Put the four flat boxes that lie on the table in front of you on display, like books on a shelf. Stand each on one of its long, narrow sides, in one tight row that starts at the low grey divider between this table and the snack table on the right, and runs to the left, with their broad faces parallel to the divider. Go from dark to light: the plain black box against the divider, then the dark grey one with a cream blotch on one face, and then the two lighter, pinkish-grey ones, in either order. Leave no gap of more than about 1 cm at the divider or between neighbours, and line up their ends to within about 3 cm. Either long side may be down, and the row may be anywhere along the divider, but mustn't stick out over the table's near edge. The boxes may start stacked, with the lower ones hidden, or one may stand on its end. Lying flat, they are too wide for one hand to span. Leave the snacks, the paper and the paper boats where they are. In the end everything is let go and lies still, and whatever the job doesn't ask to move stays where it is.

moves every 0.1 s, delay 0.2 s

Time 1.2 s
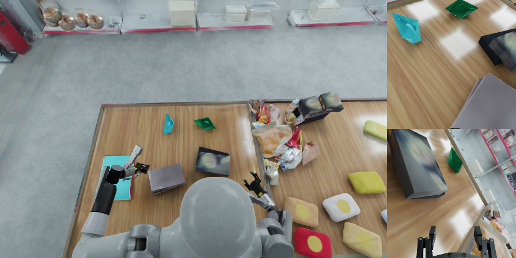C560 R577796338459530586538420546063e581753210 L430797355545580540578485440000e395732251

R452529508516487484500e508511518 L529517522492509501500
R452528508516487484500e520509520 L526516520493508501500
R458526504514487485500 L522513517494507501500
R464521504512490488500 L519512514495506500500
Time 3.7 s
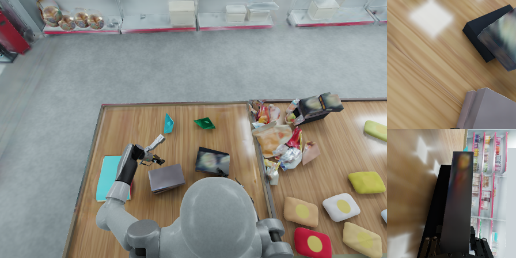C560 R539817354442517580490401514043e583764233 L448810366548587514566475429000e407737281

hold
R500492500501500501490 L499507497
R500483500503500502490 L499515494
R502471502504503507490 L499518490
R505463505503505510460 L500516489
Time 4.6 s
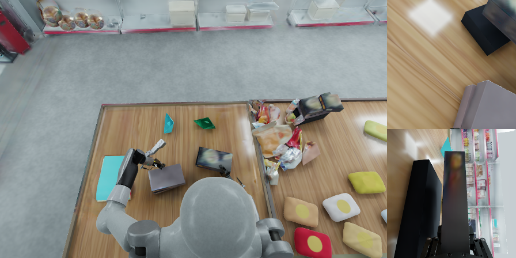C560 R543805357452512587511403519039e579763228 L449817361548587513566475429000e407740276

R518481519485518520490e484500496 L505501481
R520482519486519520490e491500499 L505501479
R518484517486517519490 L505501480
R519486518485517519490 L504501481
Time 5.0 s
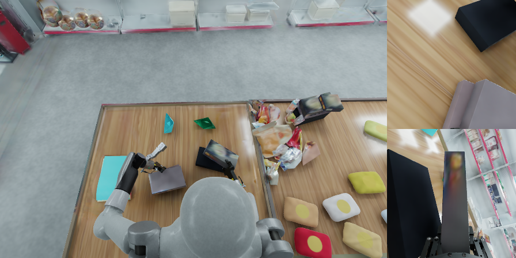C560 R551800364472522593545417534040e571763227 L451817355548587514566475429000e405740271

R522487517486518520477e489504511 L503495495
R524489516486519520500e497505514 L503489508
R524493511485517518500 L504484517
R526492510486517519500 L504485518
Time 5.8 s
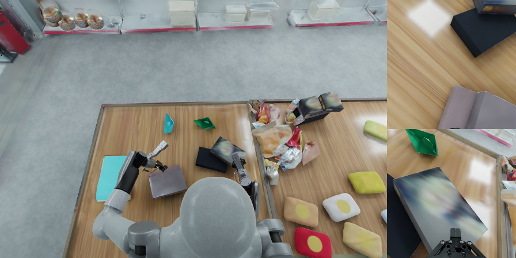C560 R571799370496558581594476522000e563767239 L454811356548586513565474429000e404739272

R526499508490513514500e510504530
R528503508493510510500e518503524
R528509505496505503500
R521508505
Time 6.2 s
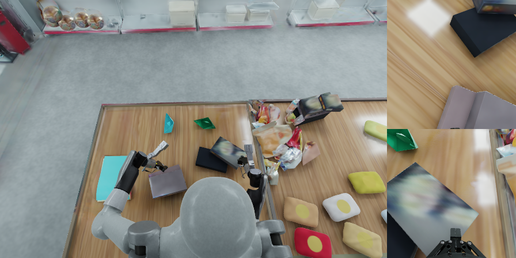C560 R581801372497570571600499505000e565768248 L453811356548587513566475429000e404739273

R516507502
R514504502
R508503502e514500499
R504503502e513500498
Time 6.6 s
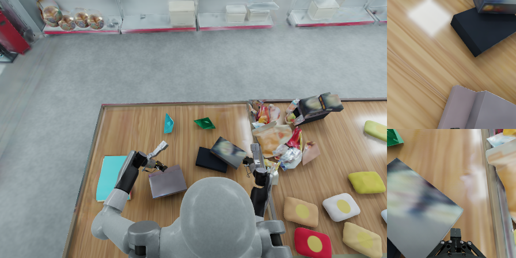C560 R587804373497571571600500505000e570768250 L453811356548587514566475429000e404739273

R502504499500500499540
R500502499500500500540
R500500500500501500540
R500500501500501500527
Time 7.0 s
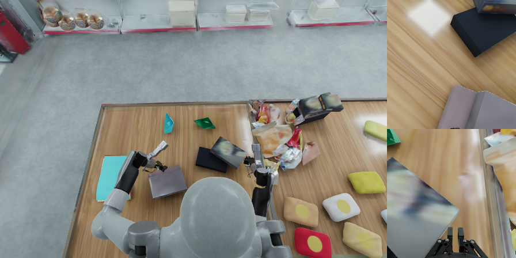C560 R589805373497570571600500504029e573768250 L453811356548587514566475429000e404739273

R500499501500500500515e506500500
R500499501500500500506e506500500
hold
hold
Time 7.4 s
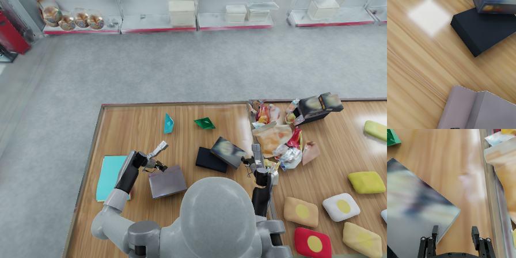C560 R589805373497570571600500504056e573768250 L453811356548587514566475429000e404739273

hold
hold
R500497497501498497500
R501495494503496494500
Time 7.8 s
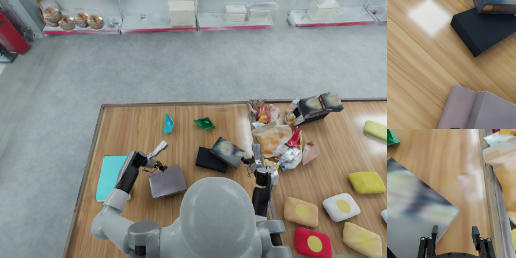C560 R589805373498571571600500504056e574768249 L453811356548587514566475429000e404739273

R500493490505494489500
R498493487505493485500
R492494482507490482500e521491466
R488496479509487479500e525488461
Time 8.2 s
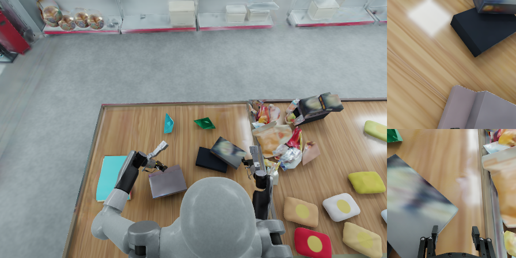C560 R589802371501567574599487509056e577767244 L453811356548587514566475429000e404739273

R483502475508486477500
R480504475508487476500
R479505477508487477500
R479507479508486477500
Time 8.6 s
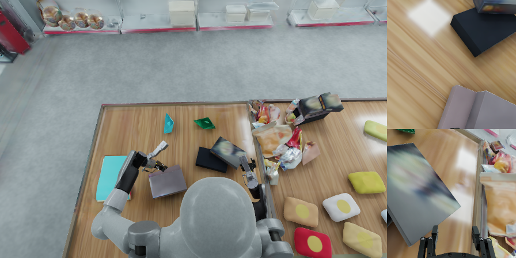C560 R583799363509553585584450522056e584762229 L453811356548587514566475429000e404739273

R481510483508486477500
R482514485508486477500
R483517490509486477500
R484520493509487477500
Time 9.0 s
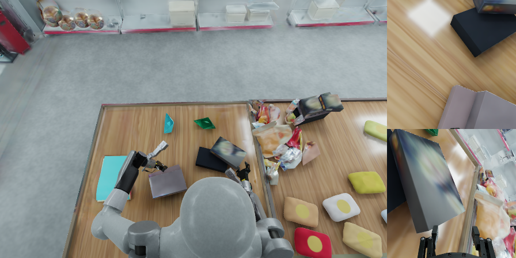C560 R575801357507538592556422528056e590758222 L453811356548587514566475429000e404739273

R485523498508487477506
R486523503508487477506
R489520506508489481500
R491517506507491484500
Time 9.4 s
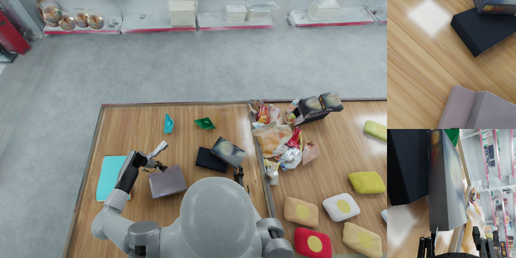C560 R569810355500524597520405524061e595758225 L453811356548587514566475429000e404739273

R494512505505493488500
R496509504503495492500
R498503503502498496500
R499500502
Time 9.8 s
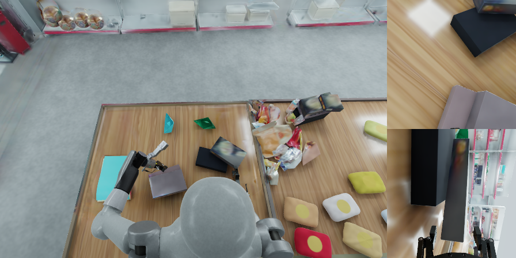C560 R566815356494518598501402519061e596759230 L453811356548587514566475429000e404739273

hold
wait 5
R502501507
R504502513
R502502521
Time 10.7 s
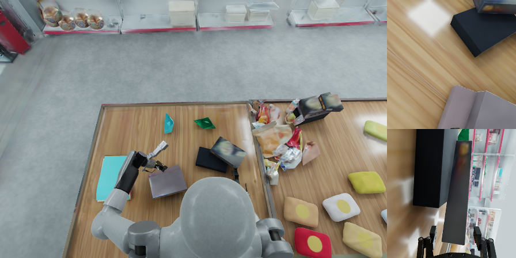C560 R566816358493517598499402517061e596760233 L453811356548587514566475429000e404739273

R501502526
R499500525
R498500521
R499500512500500500460
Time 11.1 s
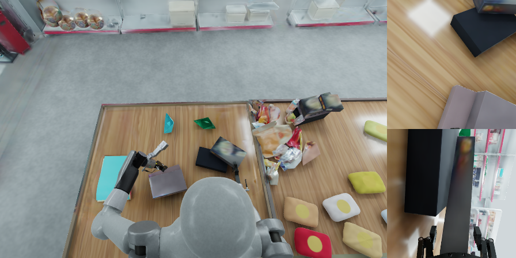C560 R567817366494517598499402517061e595762238 L453811356548587514566475429000e404739273

R500500505500500500460
R500501500500500500460
R500502499500500500460
R500502499499500500461
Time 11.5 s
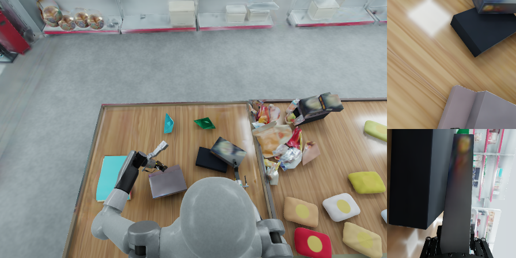C560 R567817370494517598499401516040e594763241 L453811356548587514566475429000e404739273

R500502499499500500461
R500502499
R500502499
R500502499
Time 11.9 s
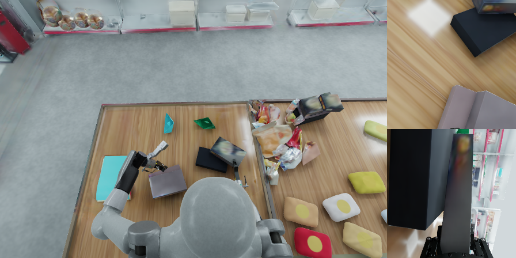C560 R566816370494517598499401516040e594763241 L453811356548587514566475429000e404739273

R500502499
R500502499
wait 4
R500492499502500501490
R500483499504500501490
R501476500505501503490
R503472503505503505490
R503479504504502504463
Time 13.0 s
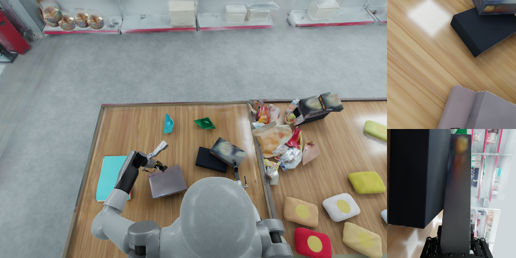C560 R566814369493515599501401515038e594763240 L453811356548587514566475429000e404739273

R502486504503501502464
R501489504502501500464
R501488504
R500488504503500501490
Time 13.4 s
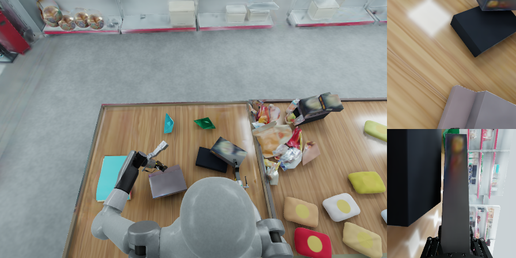C560 R567812368495515599504401515037e594762238 L453811356548587514566475429000e404739273

R500489504503500501490
R501492504
R501495503
R501496502
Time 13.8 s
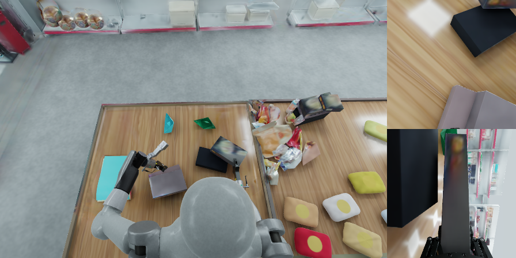C560 R567810369495513599504401513037e594762238 L453811356548587514566475429000e404739273

R500498501
hold
hold
hold
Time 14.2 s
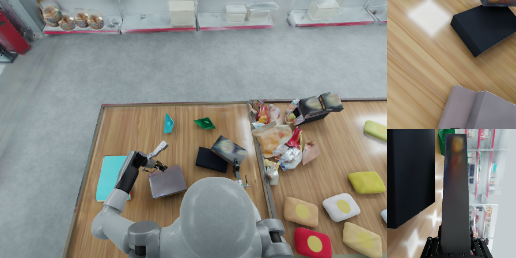C560 R567809369495512599504401512037e594762238 L453811356548587514566475429000e404739273

hold
R501496500501501501490
R501491500501501503490
R504489499496506511490
R507492498492510518490
R508492498490512522490
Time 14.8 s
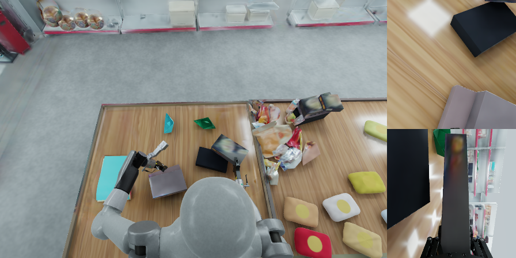C560 R568806370498514599512402514037e593762237 L453811356548587514566475429000e404739273

R508494498488513524490
R508493498488513525490
R508493498488513525490
R508493498487514525490
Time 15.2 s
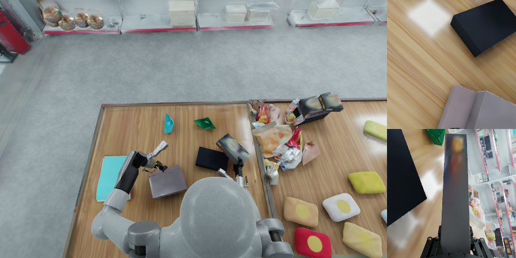C560 R572804369509531595548415523037e587763233 L453811356548587514566475429000e404739273

R507493499488514525490
R507491501489513525490
R508491501489513524490
R508490502489513524490
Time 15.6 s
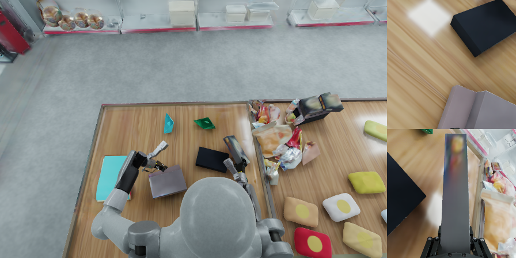C560 R575803368512553584579444524037e580765234 L453811356548587514566475429000e404739273

R507490502489513525490e493506524
R508490503490513523490e497505525
R510490503491511520490
R512495504492509517490
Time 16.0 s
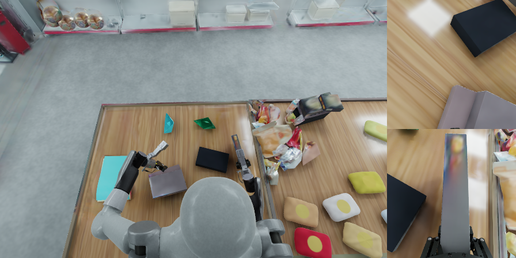C560 R579802367505570571597480513037e575767242 L453811356548587514566475429000e404739273

R515500504494508514490
R516506503497504508490
R515510502
R513509501
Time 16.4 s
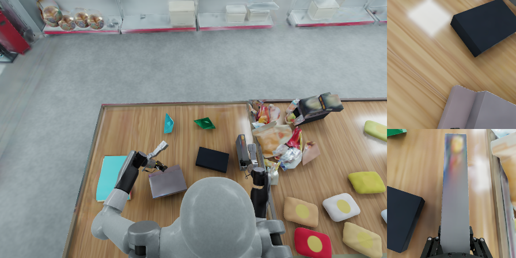C560 R584802367498577564600500503037e575768249 L453811356548587514566475429000e404739273

R511507500
R505506500
R501506499
R499504499500500500520
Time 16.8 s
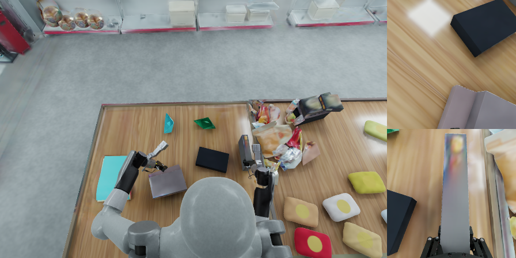C560 R589804368498577564600500503037e577768249 L453811356548587514566475429000e404739273

R499503499500500500520
R498502499500499501518e505499497
R498503498e506499498
R499503497
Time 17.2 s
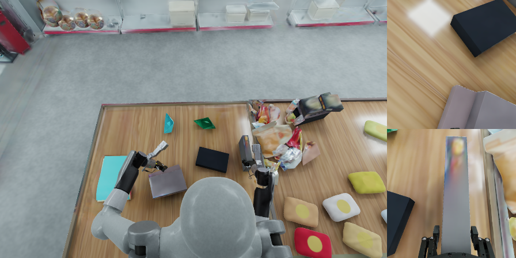C560 R589805369498576565600500503055e577768249 L453811356548587514566475429000e404739273

R498504497
R498503498
R499502499
hold
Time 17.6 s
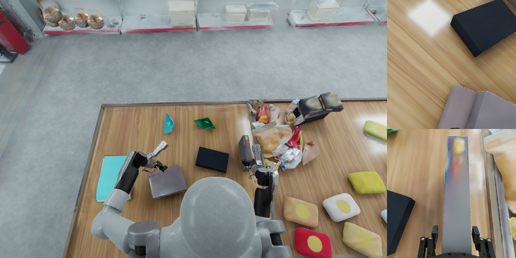C560 R589805368498576565600500504056e578768249 L453811356548587514566475429000e404739273

hold
hold
hold
R500491500 L503500502502502499500
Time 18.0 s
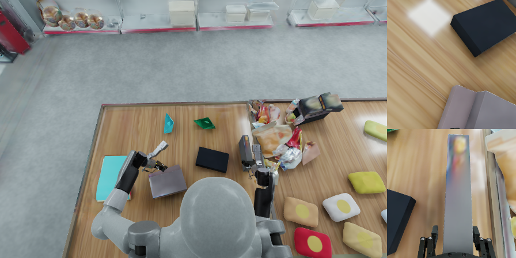C560 R589805368497576565600500504056e579768249 L453811356548587514566475429000e404739273

R500483500 L507500504504505499500
R500475501 L511502505507507500500
R500471502 L515502507509509500500
R497469502503497498500 L518502508510512499500
R495470501504494497500 L520502510511514499500
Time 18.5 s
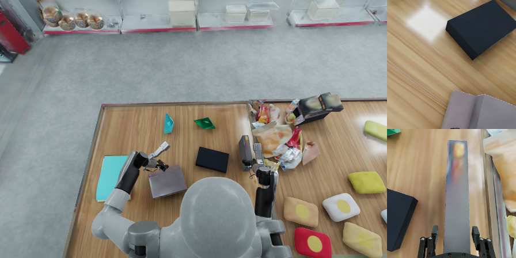C560 R589798367497577564600501504056e580768249 L457812359550585517558482421000e405739273

R486484498507486495460e497500490 L522502511513516500500
R479496496510480493460e506497476 L524502512514517499500
R477509490510477492460 L524502512515517499500
R477512490511475491475 L524502513515517499500
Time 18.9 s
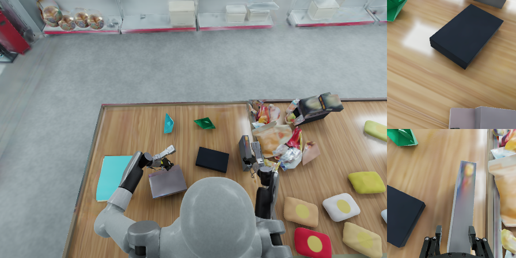C560 R583790367490570571597491523025e581767246 L466812363556580521538498407000e407741276

R481517490510475491489 L524503512515518499500
R483520490510475490500 L524502513515518500500
R486523492510476490500 L524502513515517500500
R487526492510475491500 L525501514516517499500
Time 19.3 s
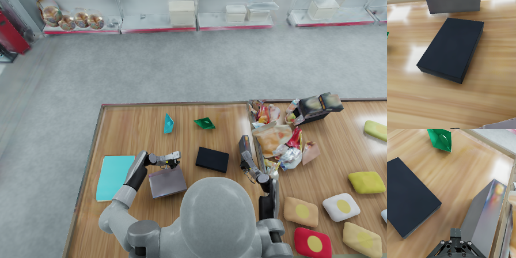C560 R574794365471559575580471553000e589764238 L475813367562575523512520403000e411742280

R489526493511475491500 L524502513515517499500
R490526494511476490500 L524502513514517499500
R490525495510476490500 L523502513514516499500
R489522497511476490500 L521502512513515499500
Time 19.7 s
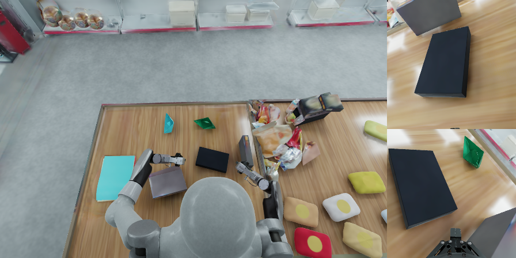C560 R568805362451552570551452571000e598761238 L485814372570568522488541410000e418743286

R492519499510480492500 L518501510510512500500
R493516499508483493500 L517500510509510500500
R495511501506487495500 L514500508507508500500
R496507502504491497500 L510501506505506500500
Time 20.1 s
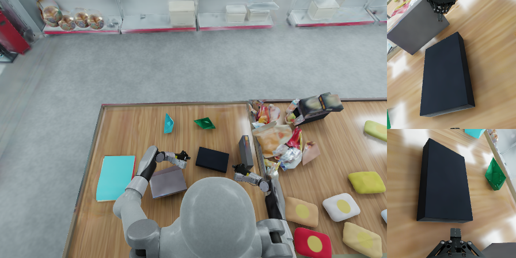C560 R563813360437550560521437575000e604759244 L493815376574564519472556422000e424743292

R498503502502496498500 L505500504503503500500
R500500502 L502500502
R501499502
R500499502
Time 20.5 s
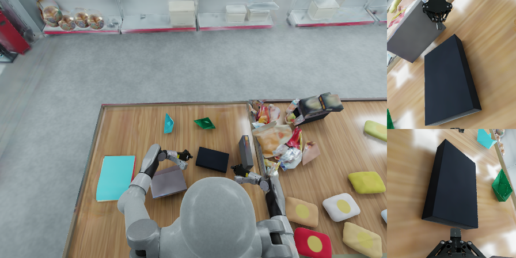C560 R562815360434550556513434574000e605759247 L495815377575563518468559426000e428742295

R500499502
R500499502
hold
hold
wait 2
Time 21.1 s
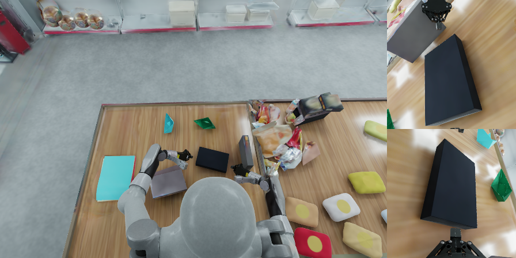C560 R562815361434550556513434574000e605759248 L495815378575563518468559426000e429742296

R499508500 L502507500
R498515501 L503515499
R495524501 L505524498
R494529502 L506530498
R489522502 L511522497
R485512504 L515512496
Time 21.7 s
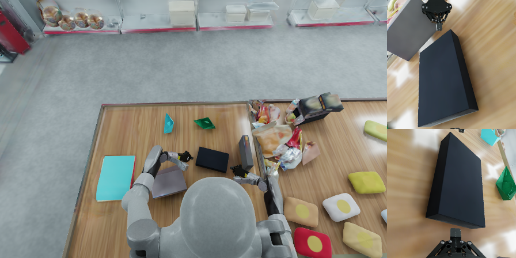C560 R561824361434550556512433574000e603760250 L497824377575563519468560426000e434743298

R486504504 L513504498
R490500503 L509502497
R492499502 L508500497
R490499502 L508500496
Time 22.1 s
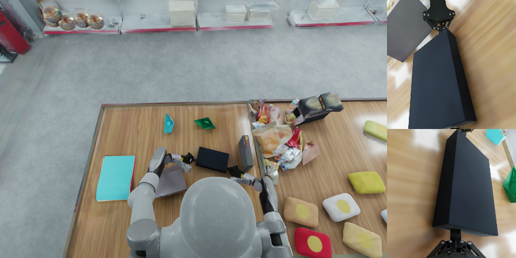C560 R557828362434550556513434574000e600762253 L501827377575563519468560426000e439744299

R491490500 L506492495
R492481497 L506484493
R494469495 L508470492501502498500
R496462493 L510462491501502497500
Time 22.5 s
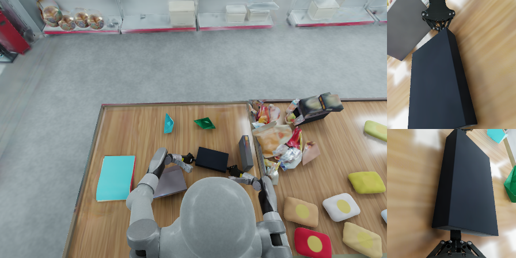C560 R556826362435552556512434574000e600762252 L501826376574565519468558425000e436744297

R496462493499501504500 L510461490497499496500
R497465493496503506500 L511464490493496496500
R497473494493505508500 L511471492490493495500
R496479495491506509500 L510478493488491494500
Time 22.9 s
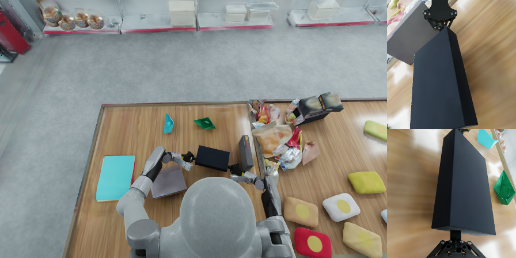C560 R556812360435551556517438576000e602760246 L502812374574565519473555421000e426744292

R495484496491507510500 L509486492488491495500e500507490
R495485497491507510500 L508488492488491495500e501508491
R496489496491507510500 L510489493487490494500
R495490497491507510500e489505494 L510489494487491494500
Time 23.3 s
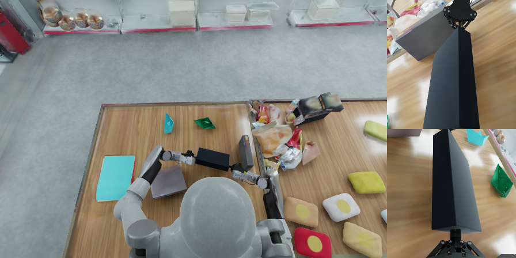C560 R557807359435552556531451581000e602760243 L502807373574565519487542410000e423745289

R494492497491507510500 L509491494487491494500
R495492498491507511500 L509492494488491494500
R496494497490507510500 L510493494488491494500
R496495497491507510500 L510494494487491494500
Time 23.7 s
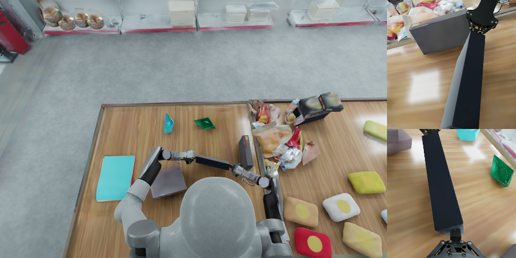C560 R557805357435551556548470582000e598761241 L502805372574564520507522403000e424747287

R495495498491507510500 L510495494487491494500
R495496497490507510500 L510495493487491495500
R495496498491507510500 L510496493487491495500
R495496498491507510500 L510495495488491494500
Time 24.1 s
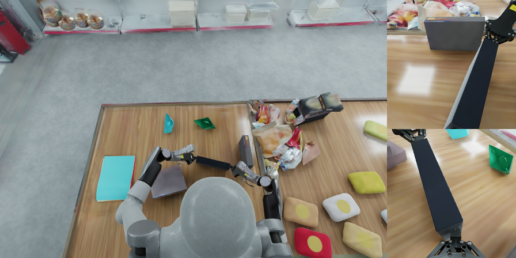C560 R558805357435552556560489579000e595763241 L502805371574565519524502403000e425748285

R494497498493505508500 L510496495490493495500
R494497498495503507500 L510496495493495495500
R495496499498501504500 L510495496497499496500
R495496499 L510495495499501497500
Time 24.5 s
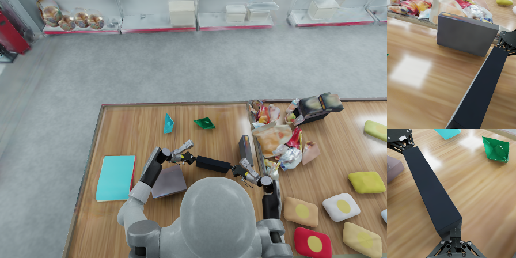C560 R558805356435551557568504573000e593763240 L502805370574564520536487408000e426750284

R494495500 L509495496
R495496500 L509495496
R495496499 L509495496
R495496499 L509495496
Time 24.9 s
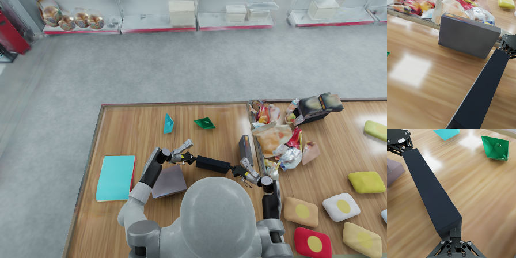C560 R558805356436551557568505573000e592764240 L502805370574564520537486408000e426750284

R495496499 L509495496
R494497499 L509495496
R494497499 L509495496
R495497499 L509495496
R495497499 L509495496
R495497499 L509495496
R495497499 L509495496
R494499499498499502500 L509498496497502499500
R494501499496499503500 L509500496495502499500
R494502500497499503500 L509501496497502499500
R494502500 L509502496
R500500498 L503500497
R506497496 L498497499
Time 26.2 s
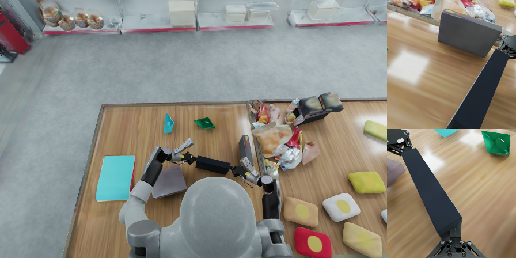C560 R558807356435553555568509572000e593764241 L502806370573566517537482409000e427749286

R512489495501498500500 L487495501
R517481495 L477493505501499500500
R503468500500491496500 L465495508507494504500
R486459504500482494500e537486529 L460495507512491506500
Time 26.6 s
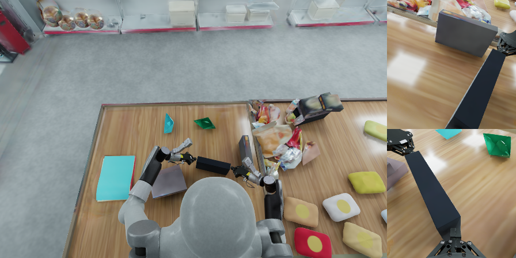C560 R562803355433552554566509574000e597762244 L498805370574565516536482408000e424749284

R460470511503478492500e532487545 L465498502510492506500
R443490510503477490500 L474499500507494505500
R440498508502479492540 L488499499504497502500
R449496511502482494540 L495501498
